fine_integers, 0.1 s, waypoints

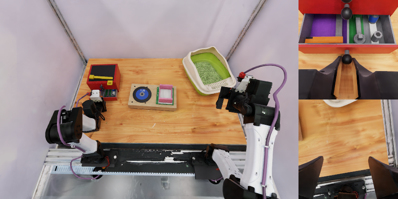R 211 -348 256, 69 -12 -71, -17 -98 0, 86. L 339 345 35, 93 4 -36, 5 -100 1, 20. Camera -115 11 854, 50 2 -86, 2 -100 -2
21113,-34822,25631,28377,-2469,11598,8625,33943,34469,3505,-25775,-688,-17636,1973

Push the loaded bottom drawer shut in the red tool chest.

21125,-34739,25622,28415,-2405,11582,8699,34803,34479,3275,-25718,-614,-17597,0
